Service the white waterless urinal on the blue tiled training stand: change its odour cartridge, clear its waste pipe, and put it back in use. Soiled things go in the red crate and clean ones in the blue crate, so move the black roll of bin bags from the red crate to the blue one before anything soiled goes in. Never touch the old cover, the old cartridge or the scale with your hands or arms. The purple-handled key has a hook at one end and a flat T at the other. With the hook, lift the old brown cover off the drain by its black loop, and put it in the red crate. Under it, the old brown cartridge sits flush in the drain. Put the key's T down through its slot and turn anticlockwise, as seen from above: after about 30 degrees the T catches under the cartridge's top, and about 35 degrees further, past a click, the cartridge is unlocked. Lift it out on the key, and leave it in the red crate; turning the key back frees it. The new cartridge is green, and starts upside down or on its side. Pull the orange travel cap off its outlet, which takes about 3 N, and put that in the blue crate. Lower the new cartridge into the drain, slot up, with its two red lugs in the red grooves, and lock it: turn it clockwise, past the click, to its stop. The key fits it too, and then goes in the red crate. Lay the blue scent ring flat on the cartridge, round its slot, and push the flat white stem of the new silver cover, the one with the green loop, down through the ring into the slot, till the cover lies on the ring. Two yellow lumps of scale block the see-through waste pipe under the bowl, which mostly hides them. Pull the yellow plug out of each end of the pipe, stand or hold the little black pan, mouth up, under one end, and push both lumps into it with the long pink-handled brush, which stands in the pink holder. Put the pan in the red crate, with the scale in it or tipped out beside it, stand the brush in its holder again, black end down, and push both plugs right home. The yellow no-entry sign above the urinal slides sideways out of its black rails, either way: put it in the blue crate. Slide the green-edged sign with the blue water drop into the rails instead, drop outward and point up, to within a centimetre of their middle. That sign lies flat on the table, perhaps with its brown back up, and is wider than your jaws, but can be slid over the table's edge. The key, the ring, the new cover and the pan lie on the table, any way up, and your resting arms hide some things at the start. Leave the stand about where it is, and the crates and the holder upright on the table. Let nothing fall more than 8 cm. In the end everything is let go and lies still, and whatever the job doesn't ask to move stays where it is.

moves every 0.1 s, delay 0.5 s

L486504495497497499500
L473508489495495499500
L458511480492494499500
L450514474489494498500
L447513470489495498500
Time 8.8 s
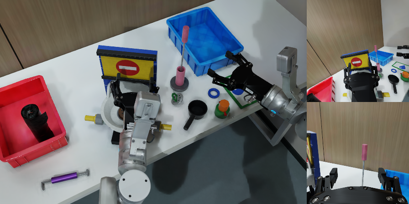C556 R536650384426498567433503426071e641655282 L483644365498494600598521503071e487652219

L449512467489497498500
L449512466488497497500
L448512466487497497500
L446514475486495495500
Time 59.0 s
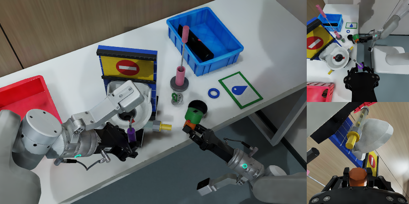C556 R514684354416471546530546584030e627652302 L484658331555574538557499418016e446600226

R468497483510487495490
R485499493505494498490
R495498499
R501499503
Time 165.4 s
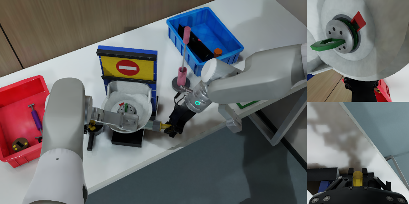C556 R505695360457590500513506599015e599594341 L446695366493590544491543410016e464604266

R496500501 L507499501
R496500501 L507500501
R496500501 L507500501
R496500501 L507500501
R496500501 L507500501
R496500501 L507500501
R496500501 L507500501
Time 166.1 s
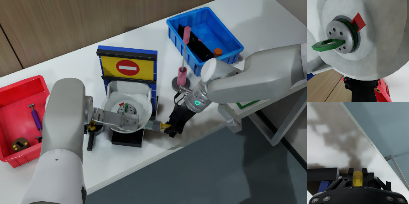C556 R505695360457590500513507599015e599594341 L447695366493590544491543410015e464604266

R496500501 L507500501
R497500501 L502499501
R498500501 L498498501
R498500501500500500490 L492494501500500500490
R499500501 L485489500
L479478494498496502490
L472467487496492504490
L485471468487496503490
L498480450479502503490
L500496447479506503490
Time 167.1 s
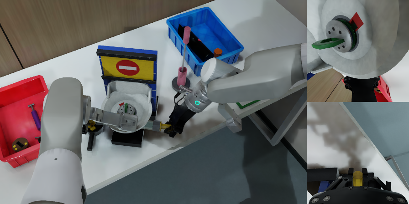C556 R505695360457590499513507599015e599594341 L447694366495590543489542410016e463602265

L500510449480508502490
L498521464486507502490
L495524481494504502490
L496516491498502501490
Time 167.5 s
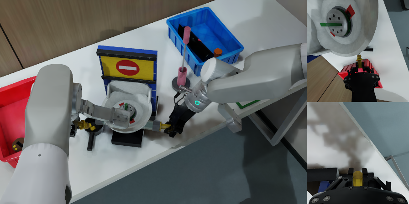C556 R505695360457590499513507599015e599594341 L442685349489597520489519402015e459596262

L497506496
L497500499
L497500499
L496500499
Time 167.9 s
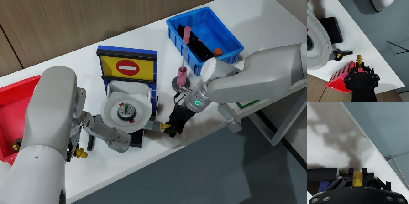C556 R505695360457590499513507599015e599594341 L442692337488599505480503402015e458595261

L496500499
L497500499
L498500500
hold
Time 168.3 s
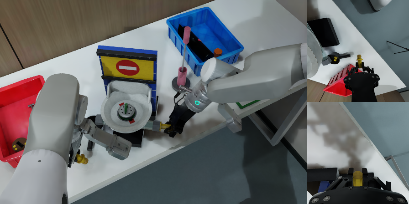C556 R505695360457590499513507599015e599594341 L442693337489599505480502402015e458596261

hold
hold
hold
L505504499
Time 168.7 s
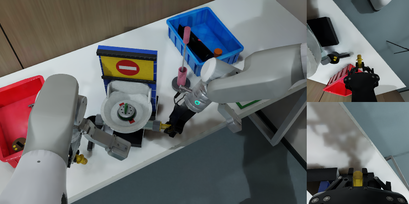C556 R505695360457590499513507599015e599594341 L441693336488599505480502402015e458596261

L511508498
L515514496
L515516496
L507514497
L499510500
L493508501e506502508
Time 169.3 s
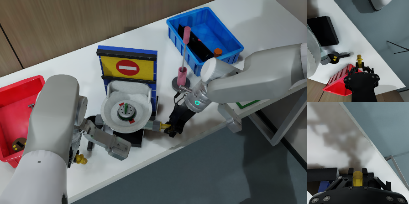C556 R505695360457590499513507599015e599594341 L444695336488599505480503402015e458597261

L493508502e507502508
L493508502
L494510500
L496511499
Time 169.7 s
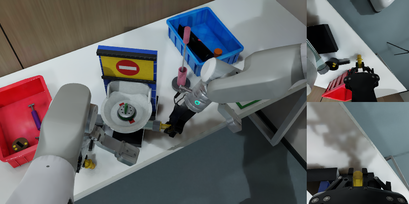C556 R505695360457590499513507599015e599594341 L445700335488599505480503402015e459598262

L497512499
L499510499
L501508498
L502497498
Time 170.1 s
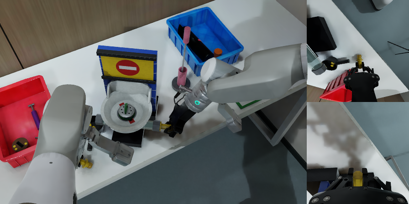C556 R505695360457590499513507599015e599594341 L442702337488599506480503402015e461600264

L503486497
L502487499
L499492502
L501498501
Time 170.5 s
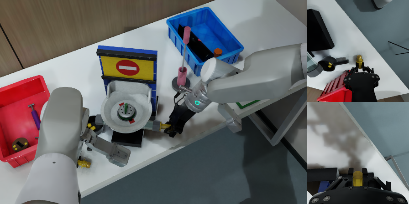C556 R505695360457590499513507599015e599594341 L440704337488599505480503402015e462601264

L500498501
L500498501
hold
hold
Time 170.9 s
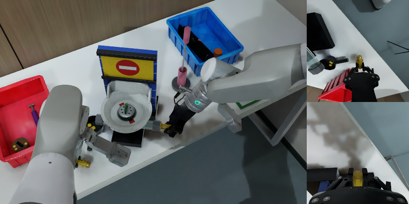C556 R505695360457590499513507599015e599594341 L441702336488599505480502402015e461599264

hold
hold
L504488506502498495490
L507477511505497491490
L504465523512495488490
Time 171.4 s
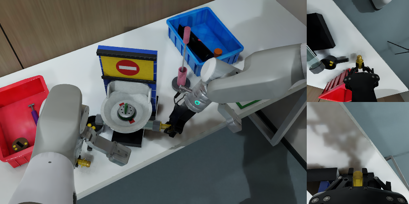C556 R505695360457590499513507599015e599594341 L442700337490599505481503402015e460598263

L505460529515495486490
L494470540519495491490
L485484548522495497490
L488506543521498498490
L496522540520501497490
L504530523512503496490
